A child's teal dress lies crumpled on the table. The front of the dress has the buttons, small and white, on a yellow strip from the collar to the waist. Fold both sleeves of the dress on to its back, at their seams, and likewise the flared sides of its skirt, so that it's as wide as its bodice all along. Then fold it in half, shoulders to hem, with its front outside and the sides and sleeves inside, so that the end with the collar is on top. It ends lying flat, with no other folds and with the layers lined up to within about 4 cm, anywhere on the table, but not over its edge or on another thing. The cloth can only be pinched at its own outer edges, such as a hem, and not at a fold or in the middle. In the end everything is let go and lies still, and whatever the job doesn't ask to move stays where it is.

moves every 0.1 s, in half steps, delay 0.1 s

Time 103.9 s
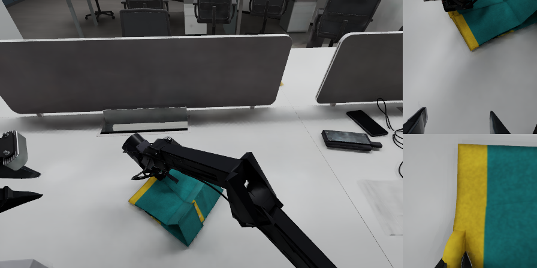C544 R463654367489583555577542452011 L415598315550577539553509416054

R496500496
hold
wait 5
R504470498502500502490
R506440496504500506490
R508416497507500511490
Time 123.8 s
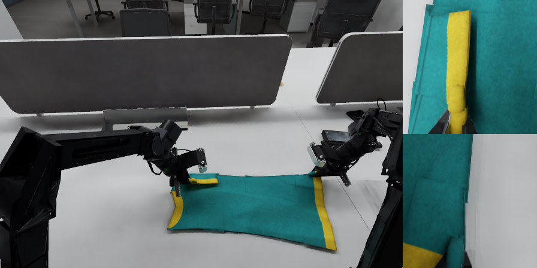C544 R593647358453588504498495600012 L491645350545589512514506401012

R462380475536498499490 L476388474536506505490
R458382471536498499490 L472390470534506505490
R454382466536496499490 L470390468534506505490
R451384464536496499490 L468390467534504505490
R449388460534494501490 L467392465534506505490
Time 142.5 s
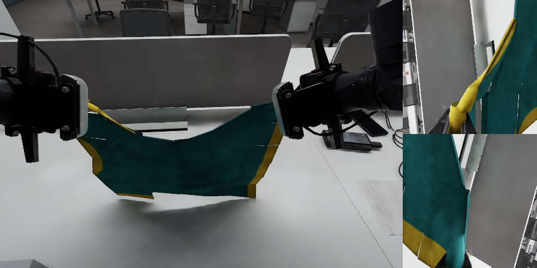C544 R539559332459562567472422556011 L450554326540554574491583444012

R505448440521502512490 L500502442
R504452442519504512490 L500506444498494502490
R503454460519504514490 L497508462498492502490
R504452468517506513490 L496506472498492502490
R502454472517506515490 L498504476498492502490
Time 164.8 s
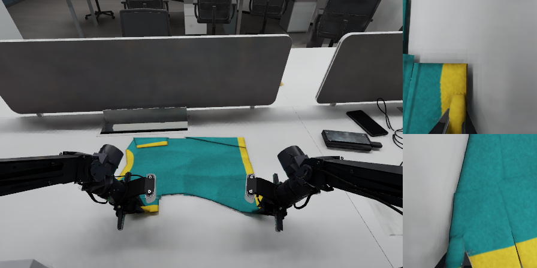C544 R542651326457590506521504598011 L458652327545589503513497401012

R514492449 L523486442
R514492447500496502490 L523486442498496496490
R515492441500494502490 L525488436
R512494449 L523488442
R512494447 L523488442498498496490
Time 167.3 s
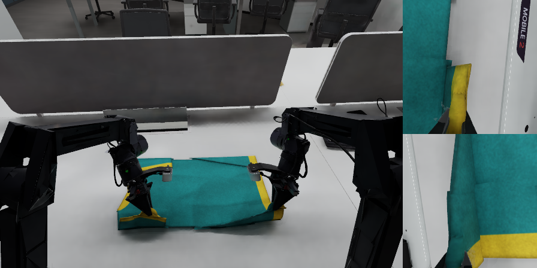C544 R550640323474579444507559581011 L466642319540571442511434426012

R497522518493488508490 L501510514494506494490
R497518518497488510490 L501504512497506492490
R495514518501486512490 L503500510499506492490
R496514520503486512490 L503502510501506492490
R496512520505490508514 L503500508502506494514
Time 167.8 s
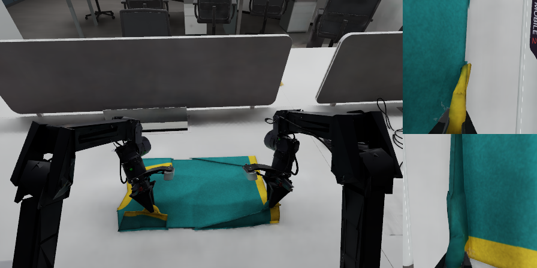C544 R549645327476575439497563578011 L466647324539569440506433426012

R499510518506494506500 L499498508504504496500
R499508518506498504513 L499496508506502496513
R498494506 L504486504502500494500
R496474506508500503507 L504466504512500495507
R496456506514500503506 L504448506522500496506
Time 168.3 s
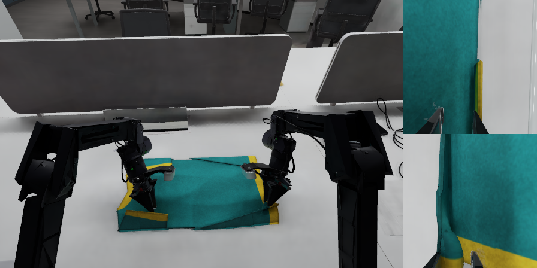C544 R549648330477577440493560580026 L466649326538572441503436423026

R497444508520502504509 L505434508530498496508
R497444508520502504506 L505436508530498496506
R498462502512502503500 L506458500516498497500
R496480498 L506476496
R496490498 L505486492
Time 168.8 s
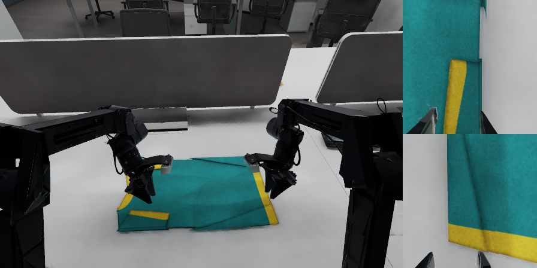C544 R549640333476584451493549587036 L465640329538583458503454411037

R496490498 L505486490
R496490496 L505484490
R496490496 L507484492
R496492498 L507484492
R496494498 L506488494
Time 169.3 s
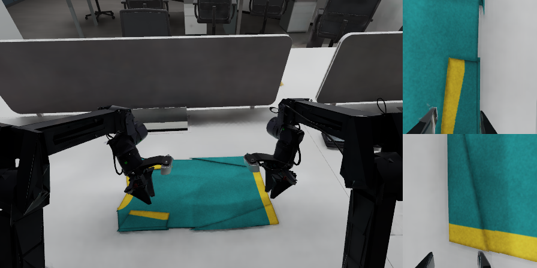C544 R549639333476584451493549587036 L465640329537583458503453412037

R496496498 L504492498
R498496498
hold
hold
hold
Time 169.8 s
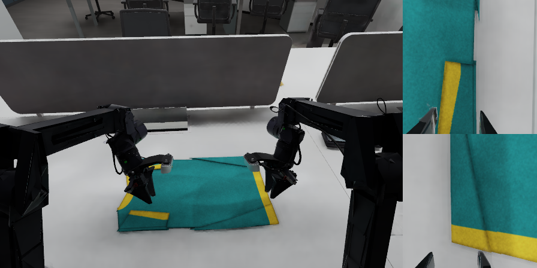C544 R549638332475583451493549587036 L466638328539582457503453412037

hold
R470498502504512500500 L482490499504494498500
R440494501510522501500 L464480495510486499500
R431494505512524503500 L460480497512484499500
R431496507512528503500 L460480501512484499506
R427498508512532501500 L458482499512484499506
R433496509512530501500 L462482499510484499500
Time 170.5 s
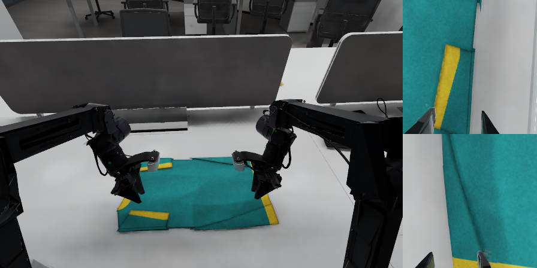C544 R538637331469586459503544590036 L460634327543583466510458410040

R429494511512532503500 L460482501510484499500
R427494510512534503500 L458480499512482497500
R433494511512530503500 L462482497510484499500
R429494511514530503500 L462482499510484499507
R425494512514534503500 L458482499512484499507
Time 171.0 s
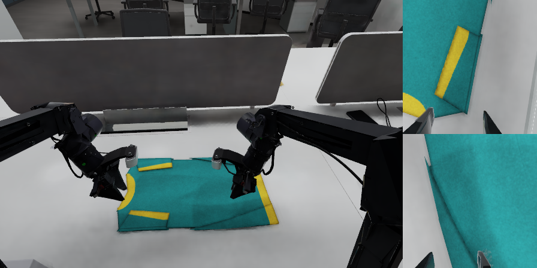C544 R522636331462589474522536591036 L449628326548585480523465409043

R433494515514530503500 L462482499512484499500
R434494517514532501500 L462480499512486499500
R429494517514534501500 L458480499512484497500
R433494515514530501500 L460482499510486497500
R432492517516532503500 L462482497510486499506
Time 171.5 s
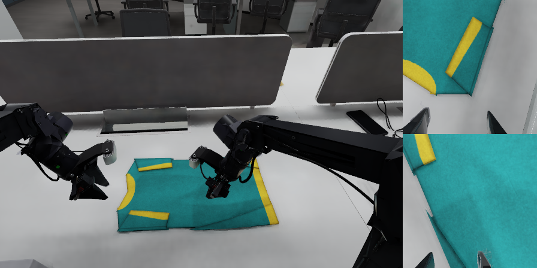C544 R505634331457590492542528586036 L439622325551586495536474410049

R428492519518536501500 L458480495510484499506
R432490517516532503500 L460480497510486499500
R430488521516532505500 L462482497510486497500
R426490522516536503500 L458480497512484497500
R430490521516532505500 L462482497510486499500
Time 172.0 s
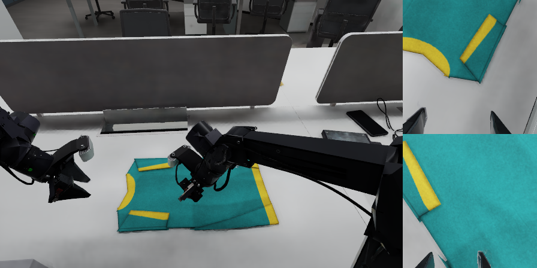C544 R491633331458590510560520578036 L429617324552585509547480414055

R428488519516532505500 L462482497510486499507
R424488520518536505500 L458478497512484497507
R430488519518532505500 L460480497512486499500
R431486517518532505500 L462480497510486499500
R426484522518536505500 L456478499512486499500
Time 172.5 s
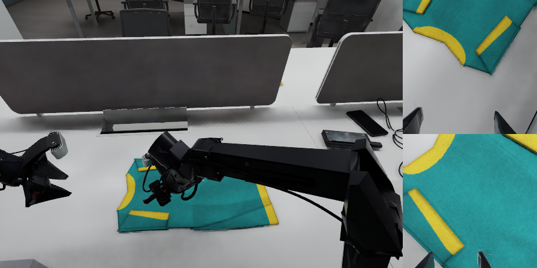C544 R474632331461588526574514566036 L420611323551583523559486420061

R432488517516532505500 L460478499512486499500
R435490513516532505500 L460478499512486499506
R436488517516534503500 L460478499512486499506
R439488515516532503500 L462478499510486499500
R465492511512522503500 L478486500506494498500
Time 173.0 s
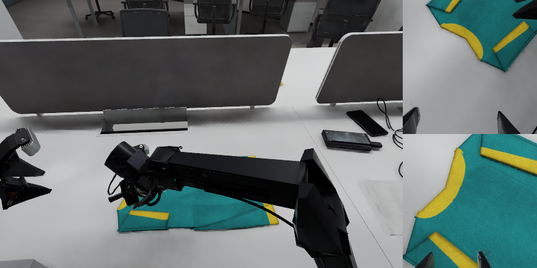C544 R458630332467584542586509550036 L410606322548580536569492428067

R475492514512520503500 L482490501506494498500
R471490518512520503500 L480492502506494498500
R467490513512518505500 L478492502506494500500
R473494508510516503500 L482492503506496500500
R479492510510514503500 L486494501504496498500
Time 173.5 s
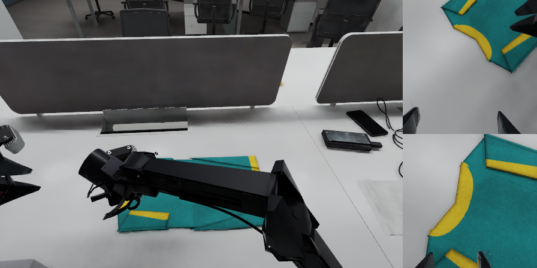C544 R451630333472582549591507540036 L405603321546578542573494432067

R483492513510512503500 L488496503504496498500
R483492513508512503500 L488496503
R483492513510512503500 L486496503504496500500
R483492509510512503500 L486496503
R487492509508510503500 L490498503
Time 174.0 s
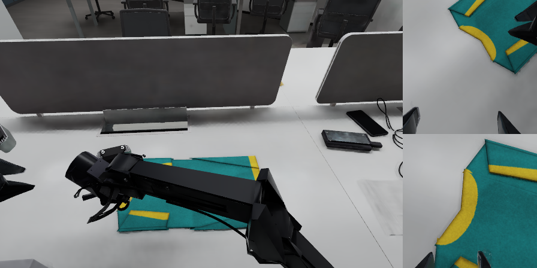C544 R448630333475581553593506536036 L403602321545577545575495434067

R493492510508508503500 L494500504
R497494512508506503500 L496502504
R495494512508506503500 L496502504
R495494512508504505500 L496502504
R495494510506504504500 L496502504
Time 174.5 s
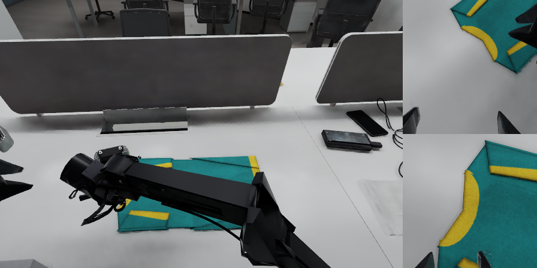C544 R447630333476581554594505533036 L402601321544577546575496434067

R495494508506504504500 L498502502
R498490506504504502500
R498494504
hold
R502506498
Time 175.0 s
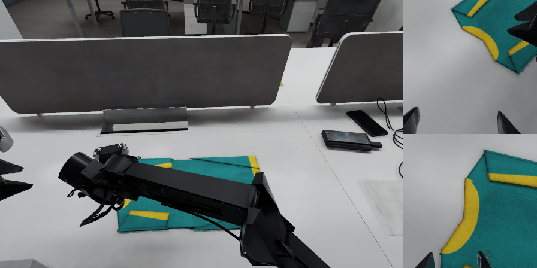C544 R446628334475578557595507532036 L402601321544577546575496434067

R502506498
hold
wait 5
R495522518504500502500
R487542535508502503500
R482552551512502505500
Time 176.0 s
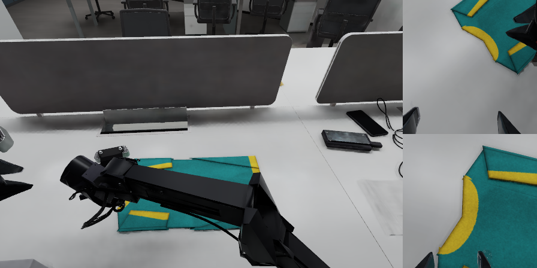C544 R446630334476579557595506531036 L402601321545577546575496434067

R482552555512502505500
R480548555512502507500
R480542547512502507500
R486526531510502505500
R490520525508502505500
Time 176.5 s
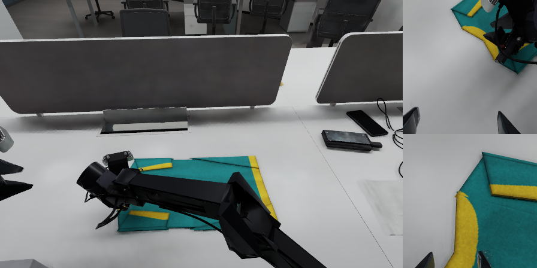C544 R442645345476573564595506530036 L402601321545577546575496434067

R490518523506500504500
R492520525506500502500
R494518524
R493506515
R493500512
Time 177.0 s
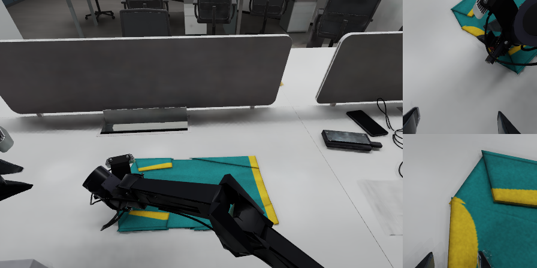C544 R441651349476572566596505529036 L402601321545577546575496434067

R493500510504500504500
R495506510
R497512510
R497512512
R497508510
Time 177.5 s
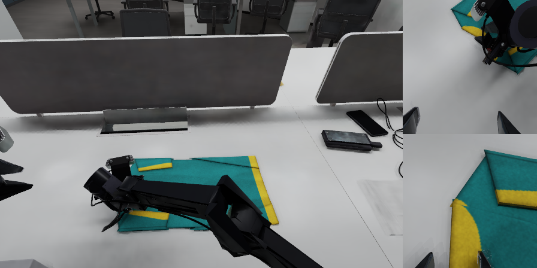C544 R440654350476570567595505529036 L402601321545577546575496434067

R497502508502500502464
R499500508502500502464
R498502504500500502478
R500502504500500502489
R500500504500500502489
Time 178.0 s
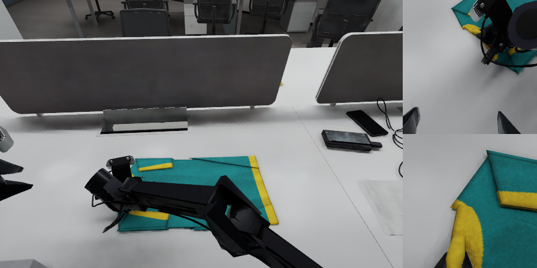C544 R440654351475569568596506529012 L402601321545577546575496434067

R500500504500500502489
hold
hold
hold
hold
R520458500497506510490
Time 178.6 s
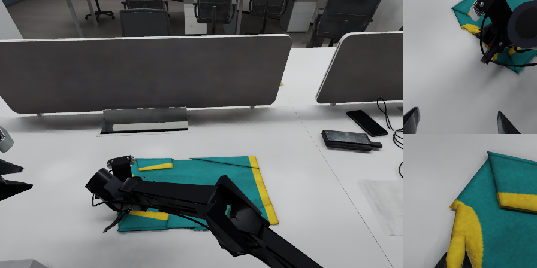C544 R440654351475569568596506529012 L402601321545577546575496434067

R540418501494514522490
R558388504494520530490
R565380509497522536490
R576398508497522534490
R582410506498520532490
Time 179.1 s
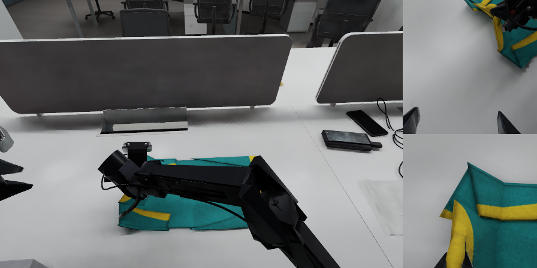C544 R451639351473569567596520519012 L402601321545577546575496434067

R574426504500516528490
R564436505500514524490
R558448504500512520490
R536464503501508514490
R540468503503506514490
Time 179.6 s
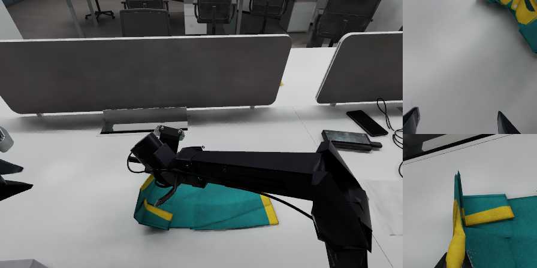C544 R471624353470565570592538505012 L402601321545577546575496434067

R554472502503508516490
R568464505503510518490
R540466507503508514490
R540476505503506512490
R554484500503506514490
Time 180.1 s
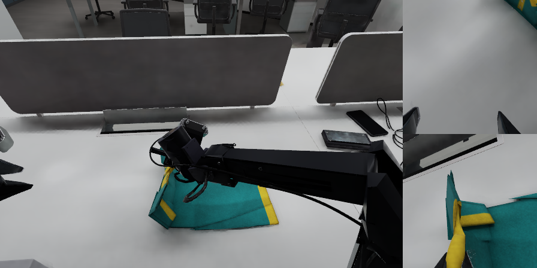C544 R483620353469562572589546499012 L402601321545577546575496434067

R570480503503508516490
R543478509503508514490
R540486507503506514490
R552498502503506514490
R570498505505508516490
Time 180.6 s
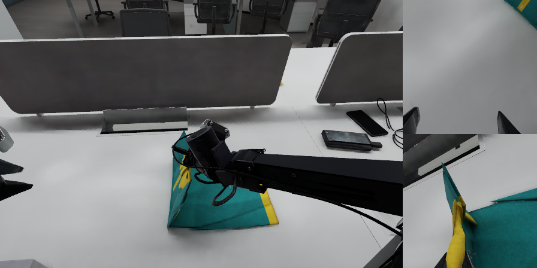C544 R495619353467560573585552495012 L402601321545577546575496434067

R544490507505506512490
R538494507505506512490
R550504504505506514490
R568512507505508514490
R542498507505506512490
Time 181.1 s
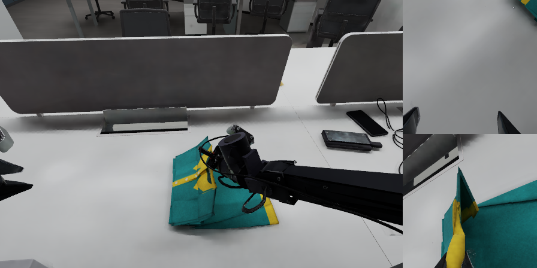C544 R512623353467557575579560490012 L402601321545577546575496434067

R536500507505504510490
R548510506505504512490
R564522507505506512490
R562522509507506511490
R558520508507504511490
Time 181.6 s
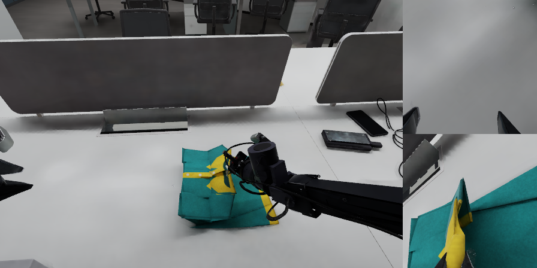C544 R526629354467555577574566485012 L402601321545577546575496434067

R543512509507502509490
R542514507507500509490
R546518508507500509490
R546524508506502506490
R539522509506500504490
